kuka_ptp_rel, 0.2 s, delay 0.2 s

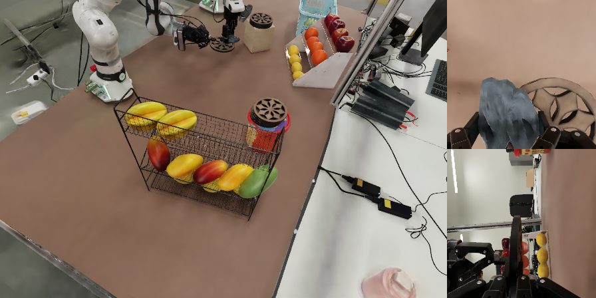R joints 65 37 26 -130 -101 76 -108, 266 -55 141, 100 7 0, 0 0 -100, 10. L joints -38 25 -23 -109 14 130 -71, 335 3 149, 1 1 -100, 6 -100 -1, 75. Camera 855 -1143 871, -23 54 -81, 88 47 6

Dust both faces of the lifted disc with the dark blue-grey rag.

R: PTP_REL {A1 -0.01, A2 0.07, A3 -0.05, A4 0.03, A5 -0.06, A6 0.01, A7 0.05}
R: GRIP(0.4)
L: PTP_REL {A1 -2.63, A2 4.80, A3 0.41, A4 8.03, A5 0.79, A6 -3.35, A7 -1.06}
L: GRIP(35.3)
